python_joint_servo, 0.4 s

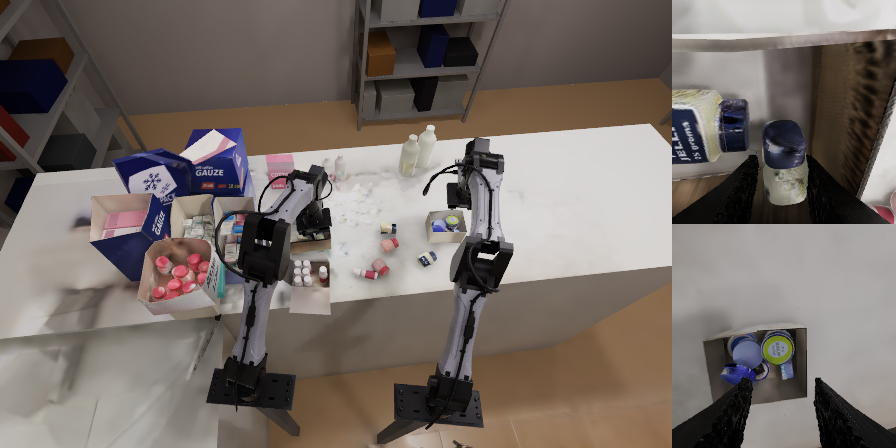R joints -7 141 146 -79 4 -8, 522 -308 129, 25 -10 -96, -2 -99 10, 46. L joints -12 134 114 -69 9 -24, 441 107 36, -2 -16 -99, 19 -97 15, 36. Camera -150 14 967, 57 4 -82, 8 -100 1
right.servo_j([-0.127, 2.455, 2.540, -1.387, 0.075, -0.141])
right.gripper.move(0.046)
left.servo_j([-0.217, 2.339, 1.988, -1.200, 0.160, -0.419])
left.gripper.move(0.036)

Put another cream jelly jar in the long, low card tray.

right.gripper.move(0.045)
left.servo_j([-0.302, 2.216, 2.202, -1.429, 0.122, -0.272])
left.gripper.move(0.041)
